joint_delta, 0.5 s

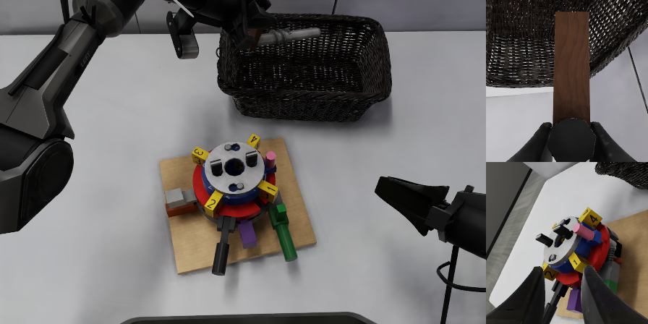R joints -14 63 -18 91 64 -77, 235 -173 207, 58 77 -26, 40 -54 -74, 23. L joints -21 132 -132 -39 55 -109, 514 -29 217, 34 -69 -64, 94 30 18, 20. Camera -9 9 698, 50 -1 -87, -1 -100 1

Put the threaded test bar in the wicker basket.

R500500500500500500501 L513521529468472505480
